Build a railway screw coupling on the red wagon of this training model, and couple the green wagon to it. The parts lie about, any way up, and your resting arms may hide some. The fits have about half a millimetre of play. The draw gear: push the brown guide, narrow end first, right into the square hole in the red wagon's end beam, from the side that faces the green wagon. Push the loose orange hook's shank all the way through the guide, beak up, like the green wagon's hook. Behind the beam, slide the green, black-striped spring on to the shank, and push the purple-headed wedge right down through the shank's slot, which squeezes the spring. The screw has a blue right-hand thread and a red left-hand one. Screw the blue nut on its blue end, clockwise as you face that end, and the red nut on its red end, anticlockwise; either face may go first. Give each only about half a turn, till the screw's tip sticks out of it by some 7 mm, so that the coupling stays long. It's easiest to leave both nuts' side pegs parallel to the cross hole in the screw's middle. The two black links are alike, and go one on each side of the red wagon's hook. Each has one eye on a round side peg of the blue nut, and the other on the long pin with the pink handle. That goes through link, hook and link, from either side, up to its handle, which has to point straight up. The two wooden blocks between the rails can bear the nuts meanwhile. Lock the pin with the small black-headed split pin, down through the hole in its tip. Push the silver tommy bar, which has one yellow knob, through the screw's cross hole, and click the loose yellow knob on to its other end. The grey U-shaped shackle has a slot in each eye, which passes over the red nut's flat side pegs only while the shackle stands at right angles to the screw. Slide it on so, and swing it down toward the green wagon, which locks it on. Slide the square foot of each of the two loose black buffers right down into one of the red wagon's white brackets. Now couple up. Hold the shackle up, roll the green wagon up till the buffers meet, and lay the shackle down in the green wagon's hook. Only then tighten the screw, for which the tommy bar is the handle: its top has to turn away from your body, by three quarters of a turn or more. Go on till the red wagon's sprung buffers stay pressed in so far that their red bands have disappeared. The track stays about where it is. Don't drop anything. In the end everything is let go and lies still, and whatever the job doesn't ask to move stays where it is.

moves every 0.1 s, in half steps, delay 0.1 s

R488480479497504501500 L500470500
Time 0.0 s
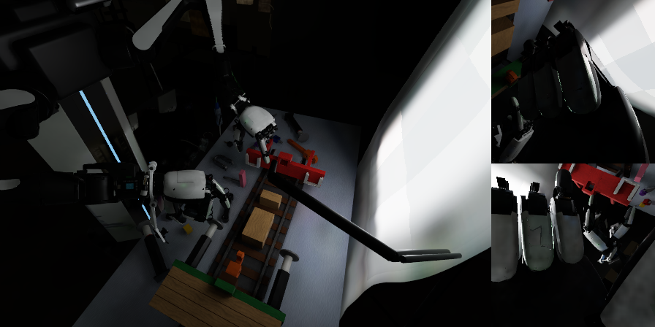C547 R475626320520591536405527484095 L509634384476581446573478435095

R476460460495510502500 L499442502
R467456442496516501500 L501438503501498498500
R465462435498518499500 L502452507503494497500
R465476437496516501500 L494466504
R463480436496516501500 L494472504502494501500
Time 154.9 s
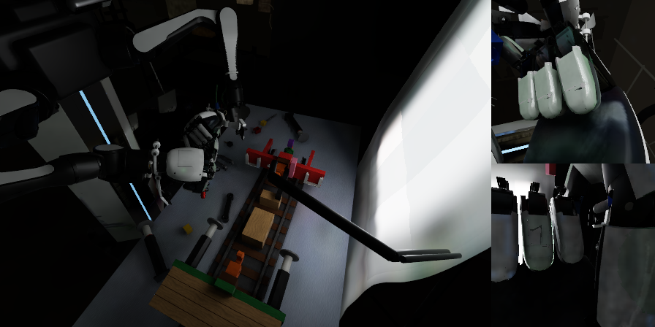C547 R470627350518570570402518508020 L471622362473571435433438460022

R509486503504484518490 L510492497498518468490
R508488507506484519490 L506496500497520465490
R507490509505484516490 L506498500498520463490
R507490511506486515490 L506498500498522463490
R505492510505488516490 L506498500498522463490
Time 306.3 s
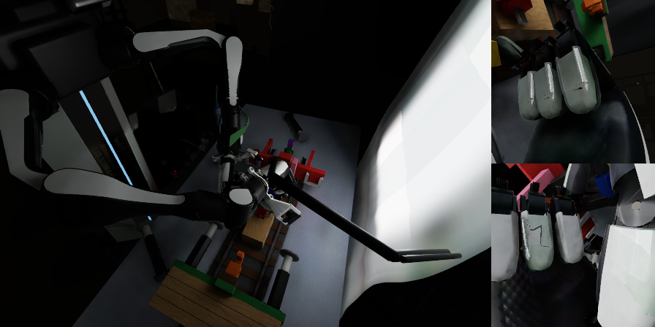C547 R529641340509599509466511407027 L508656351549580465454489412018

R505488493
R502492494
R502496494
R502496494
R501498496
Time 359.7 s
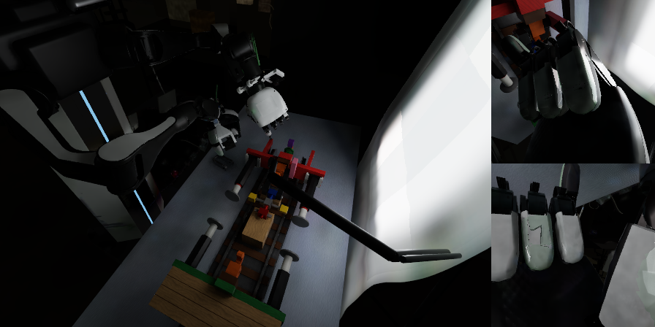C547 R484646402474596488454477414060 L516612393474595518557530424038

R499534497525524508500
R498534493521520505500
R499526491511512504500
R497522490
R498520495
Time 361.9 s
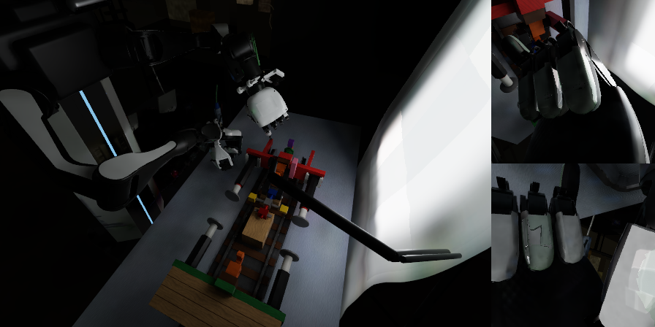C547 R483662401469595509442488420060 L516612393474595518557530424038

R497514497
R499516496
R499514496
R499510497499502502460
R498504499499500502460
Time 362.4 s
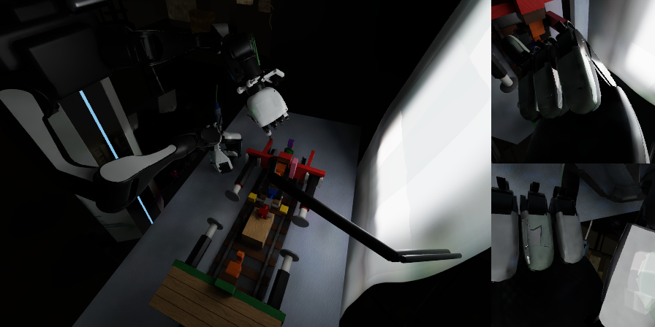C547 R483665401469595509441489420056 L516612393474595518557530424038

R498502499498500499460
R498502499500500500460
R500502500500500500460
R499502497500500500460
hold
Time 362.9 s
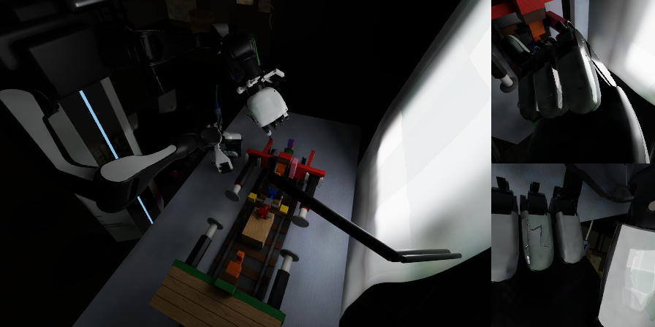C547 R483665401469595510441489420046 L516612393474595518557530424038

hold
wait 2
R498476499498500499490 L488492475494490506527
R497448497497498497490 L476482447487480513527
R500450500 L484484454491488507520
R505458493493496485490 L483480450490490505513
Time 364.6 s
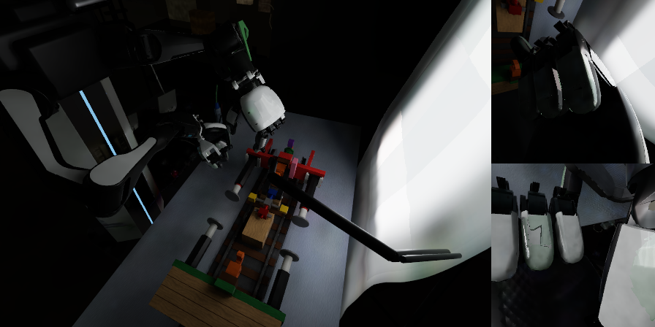C547 R479652391503598478446483418046 L501600361453585477578528445061

R493482478484494484490 L479480450492486506500
R491482476482494483490 L476480447491486507500
R495478473477492480490 L472480440486480510500
R495484479486494487490 L481486457490488505500
R493486477484494484490 L478488459491488507500
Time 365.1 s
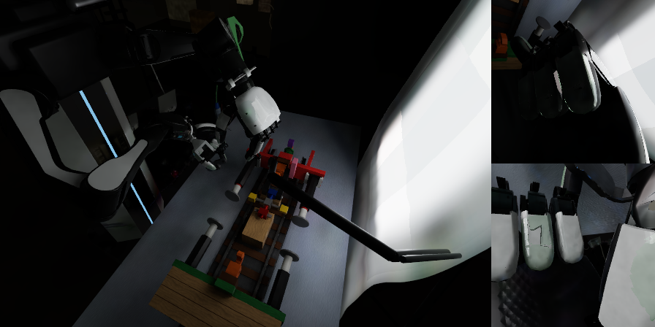C547 R477648385518591464448478418046 L495595348451578461584529454061

R497480467476490477490 L473488448485478512500
R492480461472490478490 L472494446485476512500
R489484458473492480490 L467500448485478512500
R489482458474490478490 L471512460485476512500
R491482459472490478490 L477518469485476512500
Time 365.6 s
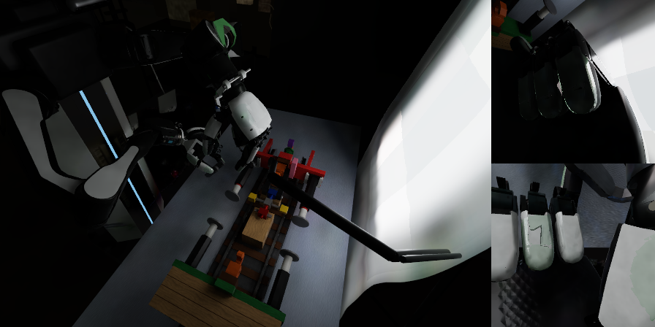C547 R476644378537577449450470419046 L489593337454565440589534468061

R489484458471490479490 L476530477493486508500
R490484456470490481490 L475536481497496501500
R491484459470490481490 L481524487
R492482457470490481490 L489510496
R491482459470488483490
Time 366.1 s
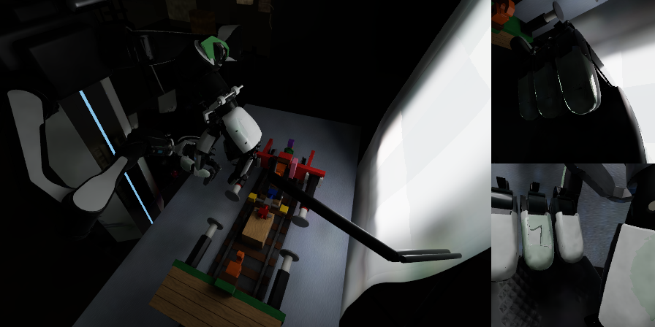C547 R474640369556554437452459423046 L485599333457560433590537475061

R490482461468488483490
R490482461468490483490
R490482463468490483490
R491482465467488484490
R491482465467488484490
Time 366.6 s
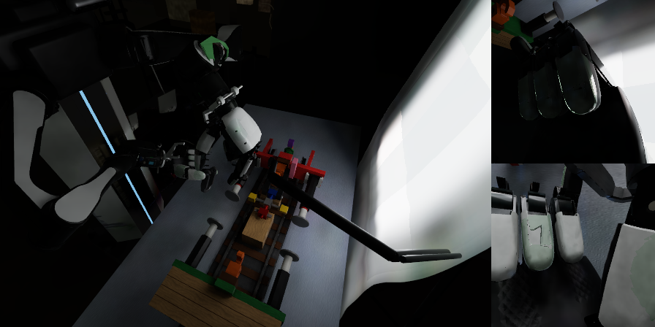C547 R471635361571523434454444431046 L485599333457560433590536475061

R491482465469488485490
R492482468467488484490
R495484466465490484490
R495484466465490484490
R497484465465490486490
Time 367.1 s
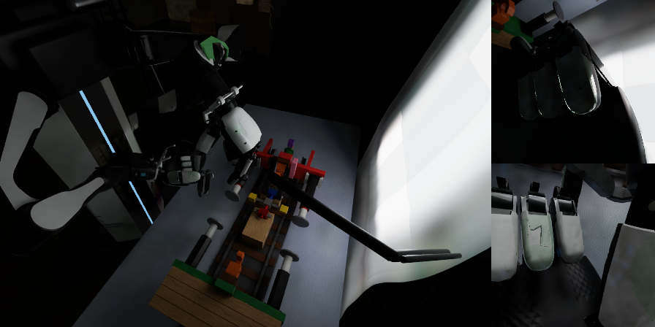C547 R469632356579497439453434442046 L485599333457560433590536475061

R498484463465490486490
R500482464465490486490
R500482464465490486490
R502482465465490486490
R502482465463490485490
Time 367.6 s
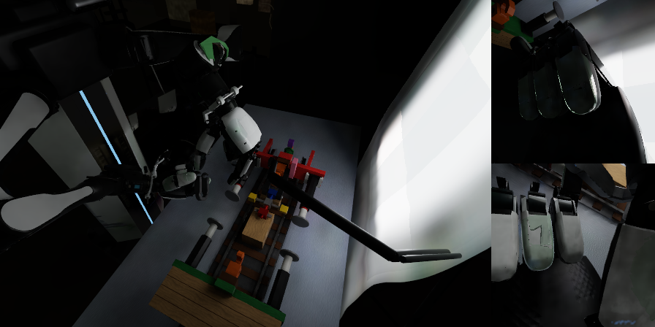C547 R468628350584470454450424459046 L485599333457560433590536475061

R504482463463490485490
R505482461463490485490
R507482462463492485490
R507482462463492485490
R508480465463490485490
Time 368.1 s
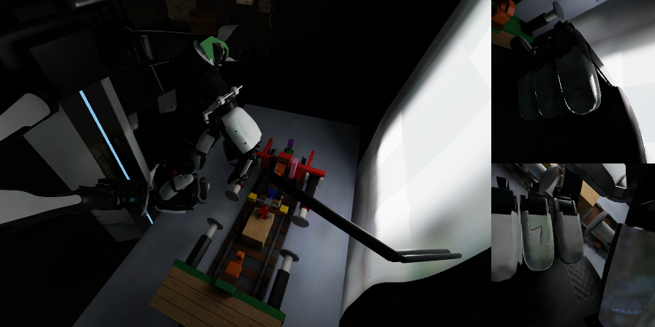C547 R468625344583451473445420476046 L485599333457560433590536475061

R510480465463490485490
R511480463463490485490
R512478464463490485490
R512478466462490487490
R512478466462490487490
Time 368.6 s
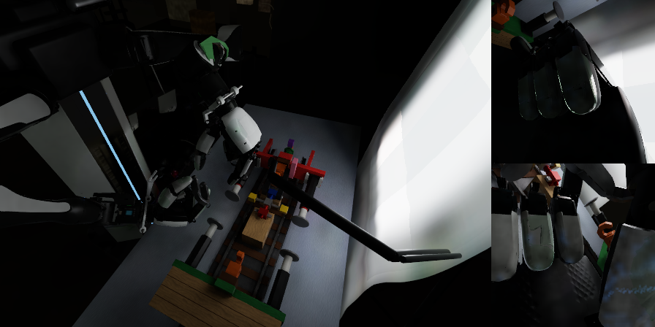C547 R469622338578438502438422496046 L485599333457560433590536475061

R513478469465490486490
R514478471465490486490
R514478473462490487490
R513476475464490488490
R513476475464490488490
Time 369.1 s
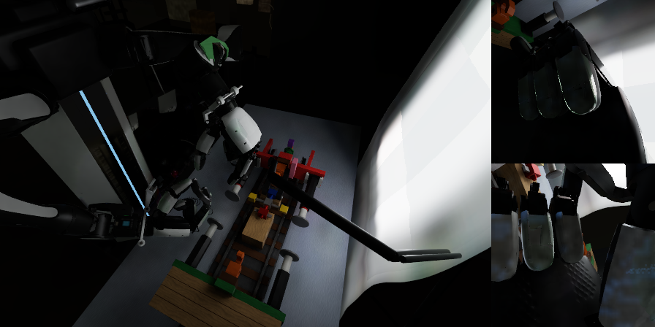C547 R470620333571436530431428511046 L485599333457560433590536475061

R515478475464488488490
R515478475463488489490
R517478476463490489490
R516478478465490490490
R515476482466488488490
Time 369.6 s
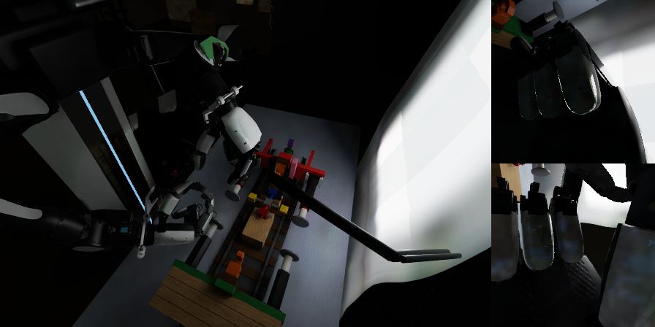C547 R472618330562446557425438523046 L485599333457560433590536475061

R517476482465488490490
R519478483465490490490
R515478486482496492490
R511478491496500494490
R506488496
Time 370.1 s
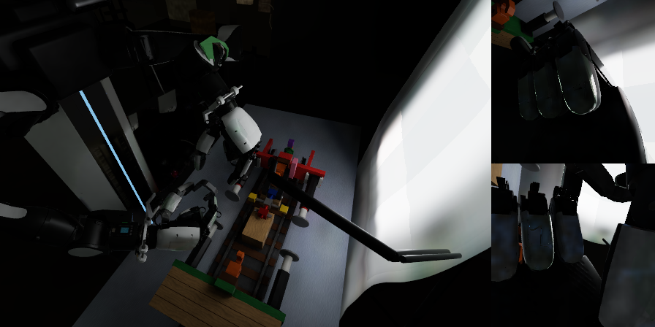C547 R474616328554458573420448529046 L485599333457560433590536475061

R505490498
R505490498
R505492498
R503494497
R503496499
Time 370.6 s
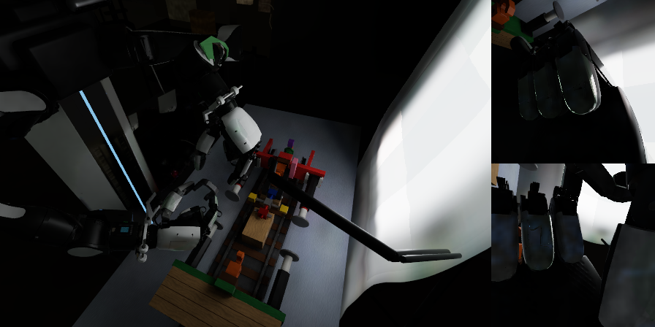C547 R474616328554458573420448529046 L485599333457560433590536475061

hold
hold
hold
R503498499486494497490
R507496498472488495490
R508492494482494496490
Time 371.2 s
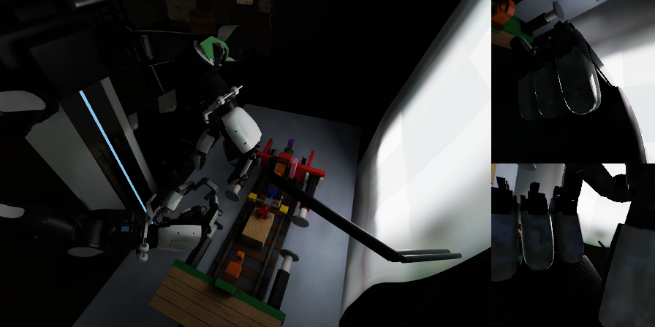C547 R474616328549465580417453530046 L485599333457560433590536475061

R507490492
R501496496
hold
hold
hold
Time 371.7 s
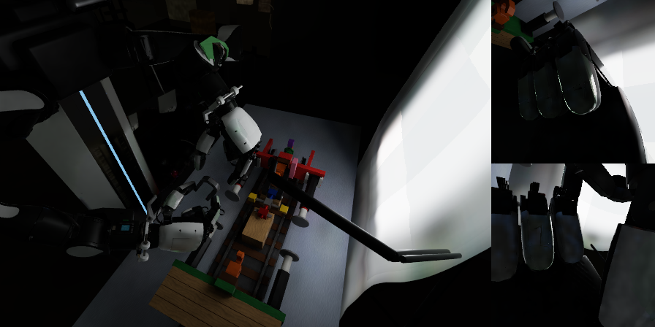C547 R475615327549465580417454531046 L485599333457560433590536475061

hold
L494512494497500501500
L489522490495500502500
L487524494
L489520496499502502500
L491516495
L492514493498500499500
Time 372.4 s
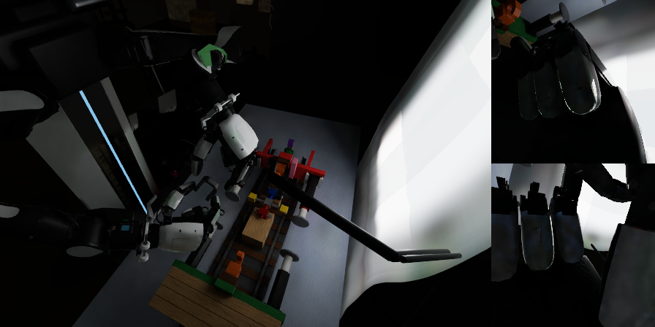C547 R475615327549465580417454531046 L483603330456557431589536473061

L491512495
L491512495
L494514494
L494514494
L495510496499500502460
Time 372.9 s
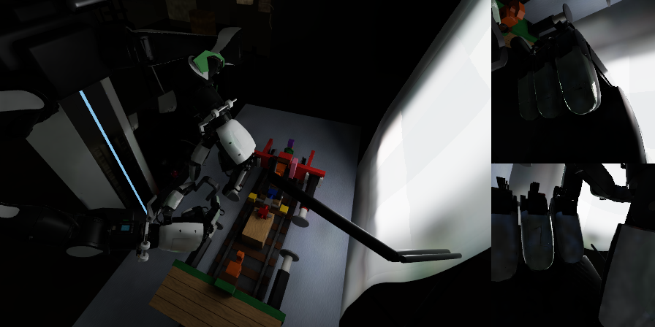C547 R475615327549465580417454531046 L481605329456557430589536473061

L498504499500500500460
L502502501500500500460
L500502500500500500460
L502502501502500501460
L502502501502500501460
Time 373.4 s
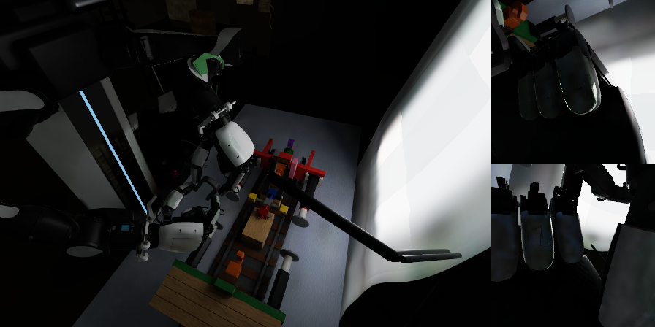C547 R475615327549466580417454531046 L481606328456556430589536473047

hold
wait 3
R500500500500500500518
R500500500500500500518
R500500500500500500515
R499502502498500499510
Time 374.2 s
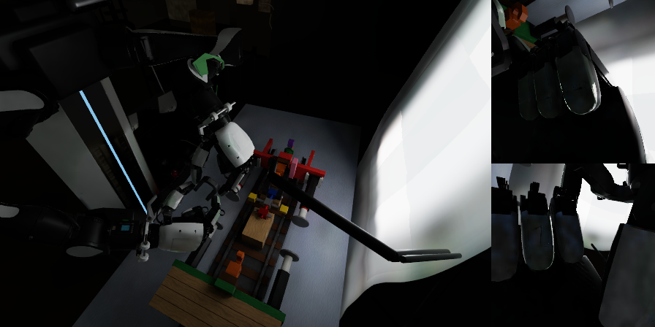C547 R475614327549465580417454531051 L481607329456557431589536473047

R500502500497500501507
R499502502499498502506
R499502502500498500505
R500502500500500500505
R500502500500500500505
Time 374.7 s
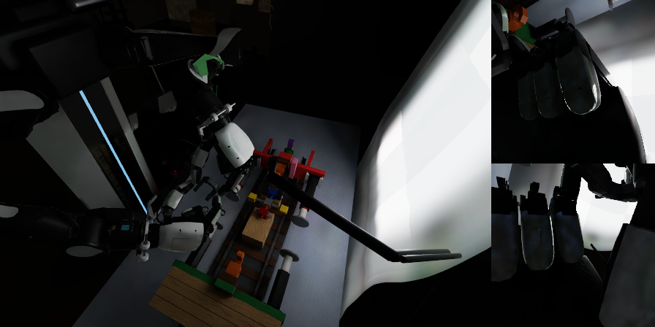C547 R475614327549465580417454531054 L481607329456557431589537473047

R500502500500500500505
R494502487500500500505
R489502477
R491506478
R493506477
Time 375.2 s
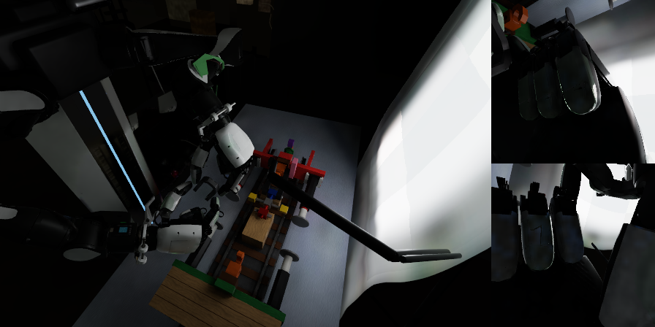C547 R474615326549464580417454530054 L481606329456557431589537473047

R495502479
R494502481
R494502481
R494502481
R494504481
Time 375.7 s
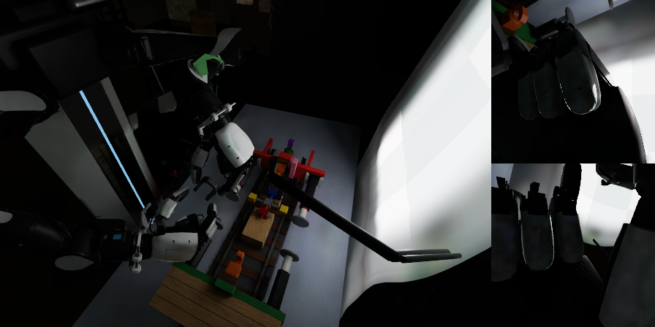C547 R472615322549465580417454531054 L481606329456557431589537473047

R495502484
R497502490
R498500495
hold
hold
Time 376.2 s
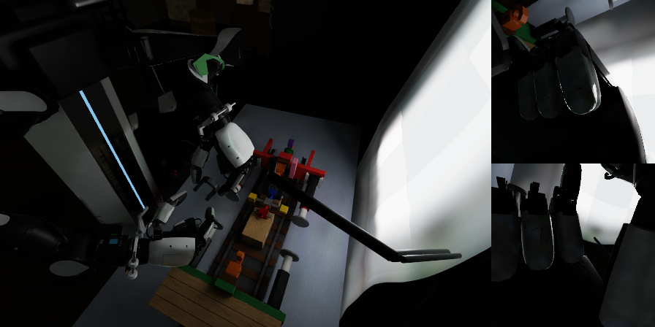C547 R472616320549465580417454531054 L481606329456557431589537473047

hold
hold
R493492470494500500460 L522504503494498492490
R488484443490498499460 L542508506491498484490
R486478423484500497460 L553512512492498480490
R485486414482500496473 L557520513493496483490
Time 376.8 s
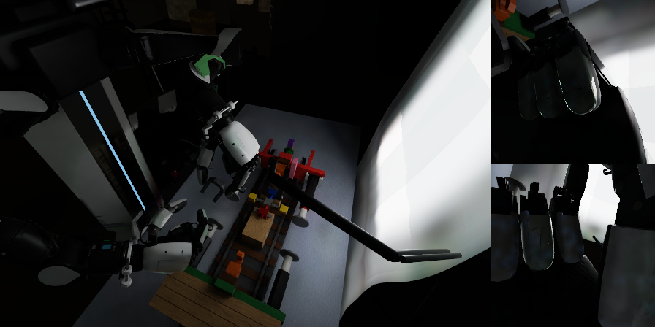C547 R470613313548468582416456531015 L488607328462557427592527472047

R483494416484500497487 L560528510491496482490
R481504419485500499500 L560530510491496482490
R480510423487500502500 L555538513493498483490
R480516423487498502500 L551544511494498485490
R479520425487498500500 L549544511494498485490
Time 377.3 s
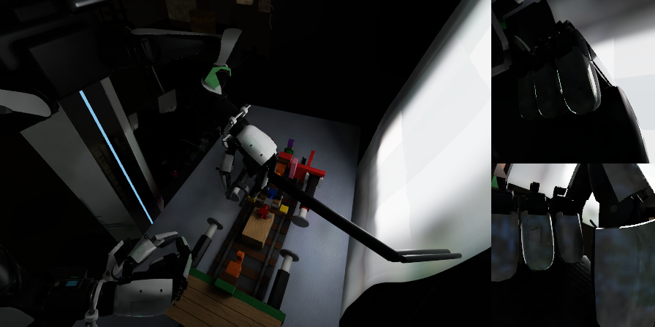C547 R466611296547474585415461535000 L500613329471556422596511473047

R476530428487498502500 L545552509493498483490
R475536430487496502500 L539558509493498483490
R475538432489496502500 L531562509497500484490
R477544433489498502500 L523566508498498487490
R475550432488498504500 L519568507496498486490
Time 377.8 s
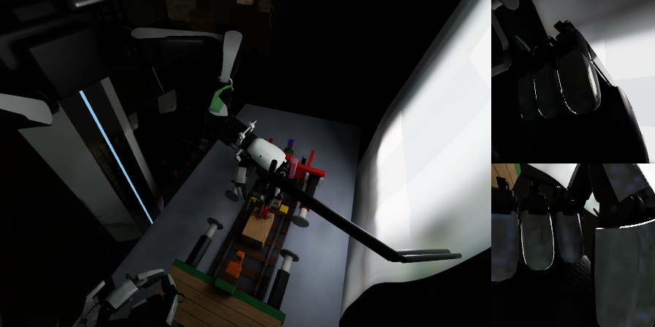C547 R462616277545482588413468538000 L511625330482552417597495475047

R476550435489498502500 L513570505496500486490
R477558439489496502500 L505562504499500489490
R479564444487496500500 L501554504502500494490
R480566447487498500500 L498544499499500496490
R486572466487500500500 L500526500
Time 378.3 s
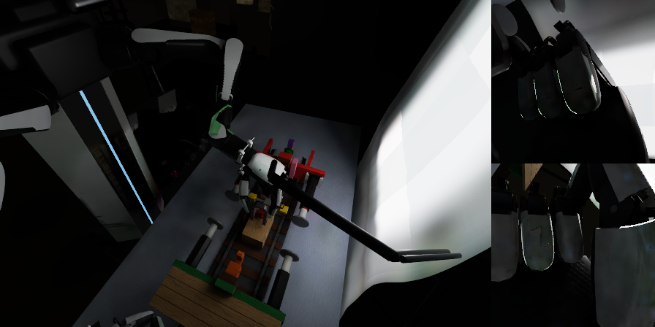C547 R458626262543492590412472539000 L512639331485550415596487475047

R491572482489498501500 L499512502
R498560495494500498500
R499550496494500498500
R501538498496500499500
R504524506
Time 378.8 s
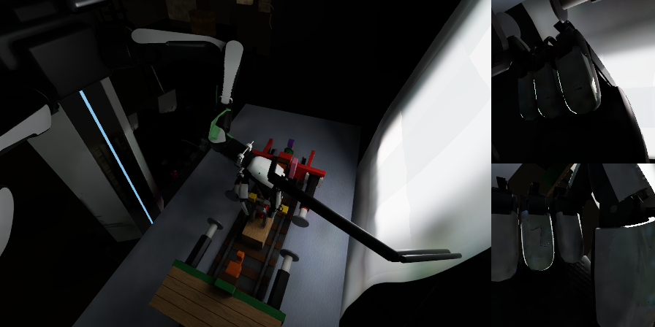C547 R457638260541499591412476540000 L512640331485551415596487475047

R508516513499500497500
R509510516
R507506515
R507506515
R508506513498502499500
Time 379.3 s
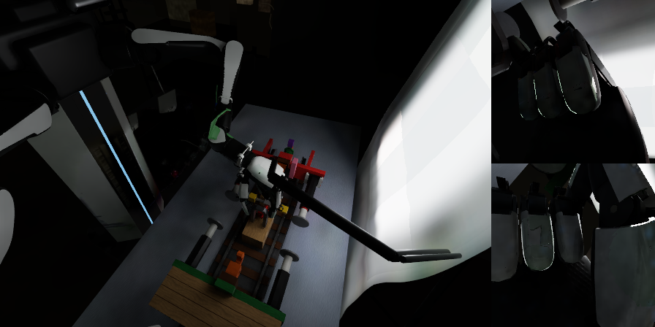C547 R459642262541500591411477540000 L512640331486551415596486476047

R508504513
R506500508
R503498503
hold
hold
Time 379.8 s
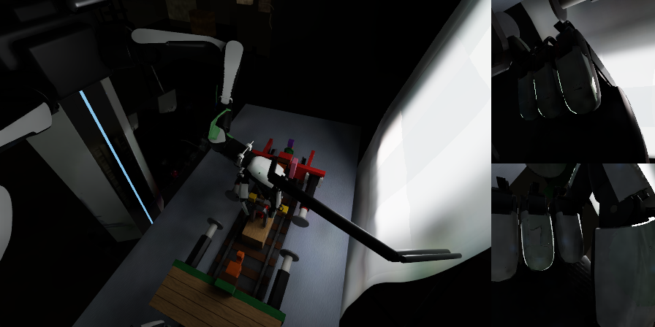C547 R460642264542500591411478541000 L512640331486551415596486475047

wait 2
L502502501
L503502503
L503502503498498499490
L503502503
L505502504
L503502503
hold
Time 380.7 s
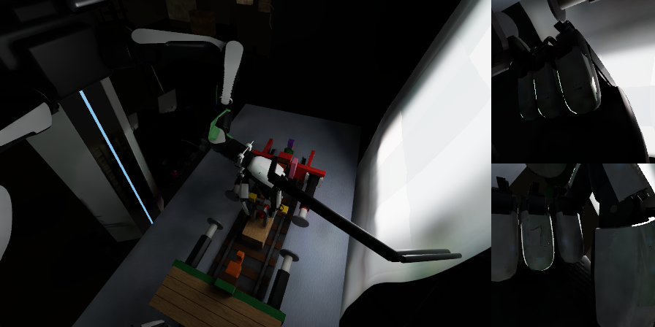C547 R460642264542500591411478541000 L513640331486550415596486476047

hold
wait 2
L504502506501500498490
L506502508
L507502509
L505500510
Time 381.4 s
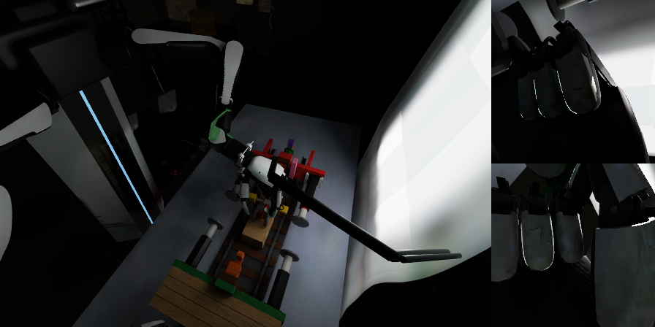C547 R460642264542500591411478541000 L513640332486550415596485476047

L503500510
L505500510
L504500508
L503500510
L505500510
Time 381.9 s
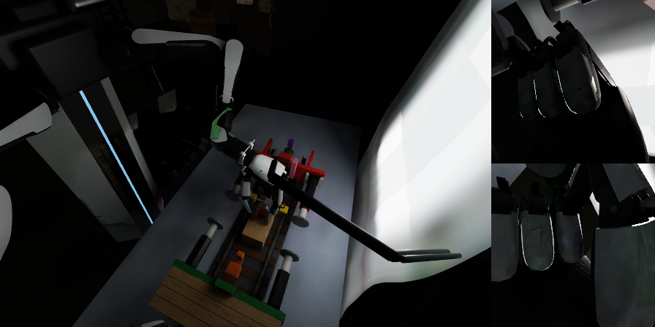C547 R460642264542500591411478541000 L514640333487550415596485476047

L505500510
L506500508
L505500510
L507500511
L507500511
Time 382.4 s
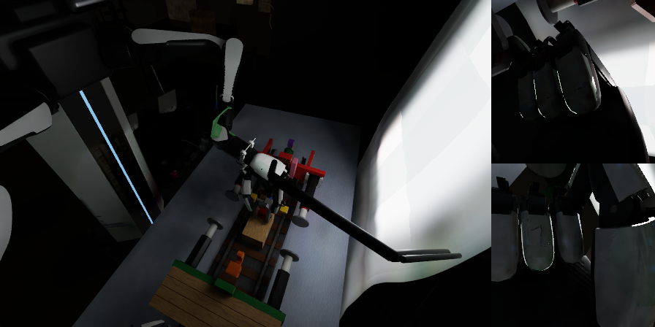C547 R460642264542500591411478541000 L515640335487550415596485476047

L506500508
L502500505
hold
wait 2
L504500506
L507502509
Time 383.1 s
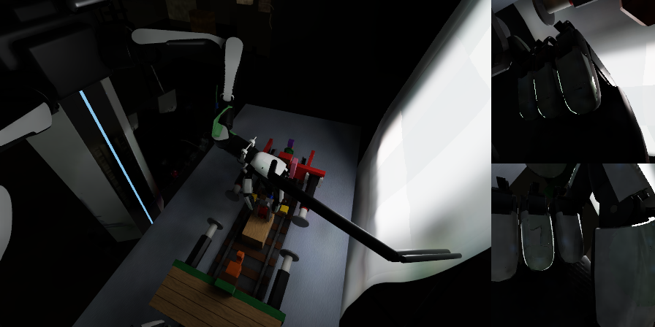C547 R460642264542500591411478541000 L515640336487550415596485476047

L509502511502496501490
L509502511
L506500508
L504500506
L503502503
